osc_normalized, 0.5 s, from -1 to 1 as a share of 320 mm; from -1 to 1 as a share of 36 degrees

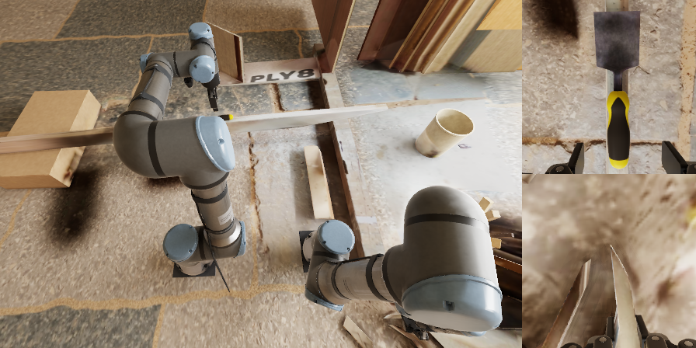R -239 -537 31, 0 0 -100, 100 -9 0, 21. L 583 169 309, 0 0 -100, 100 8 0, 69. Camera -198 2 1060, 49 -2 -87, -4 -100 0

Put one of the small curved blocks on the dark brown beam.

[0.156, 0.027, 0.225, -0.008, -0.001, -0.030, 1.00, 0.000, 0.000, 0.000, 0.000, 0.000, 0.000, -0.60]
